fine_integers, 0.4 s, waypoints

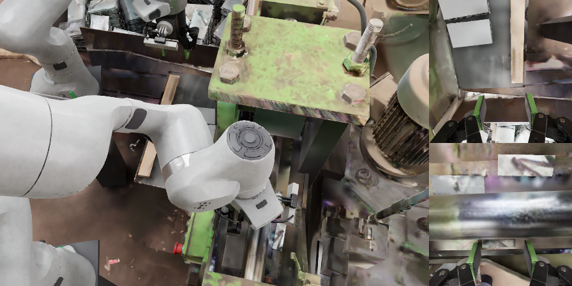R 435 -237 176, 1 0 -100, -34 -94 0, 63. L 340 252 195, -1 -3 -100, -95 30 0, 59. Camera 347 -490 974, 7 48 -87, 99 -14 0
43472,-23748,17633,-30933,5344,-78,6343,34016,25245,19502,18391,-25137,303,5950

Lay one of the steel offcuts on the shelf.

43885,-23386,16422,-30940,5413,23,6280,34981,28007,22012,18355,-25522,106,5989
